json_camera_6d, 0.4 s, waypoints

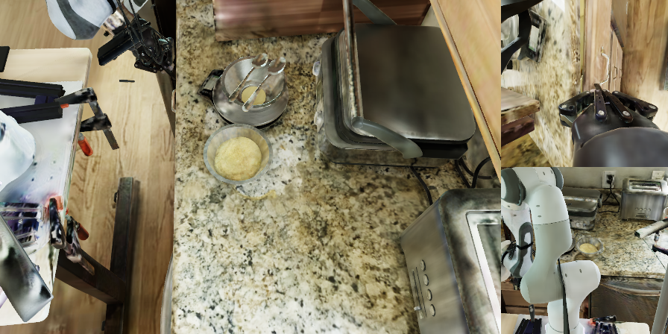R -199 -241 1052, 57 56 60, -82 31 48, 0. Camera 755, 1 -46 -89
{"arm": {"position": [-0.199, -0.241, 1.052], "rotation": [-0.087, 0.765, -0.638, -0.818, 0.311, 0.484], "gripper": 0.000}}

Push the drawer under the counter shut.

{"arm": {"position": [-0.210, -0.248, 1.036], "rotation": [-0.087, 0.765, -0.638, -0.816, 0.313, 0.486], "gripper": 0.000}}
